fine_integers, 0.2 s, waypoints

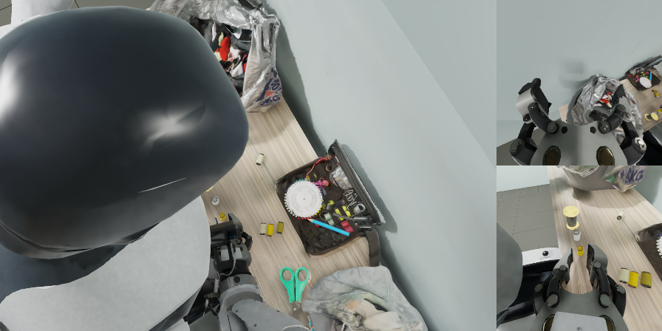R 162 4 26, 23 89 -38, 97 -25 0, 26. L 353 438 329, 88 -38 -30, -39 -92 1, 121. Camera 122 -185 1204, 12 22 -97, 88 -47 0
16169,356,2558,-17127,-13219,-11405,2611,35253,43791,32902,23038,-4627,16920,12060

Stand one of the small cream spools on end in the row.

16186,374,2558,-17130,-13220,-11400,2652,35253,43790,32903,23038,-4627,16920,12060
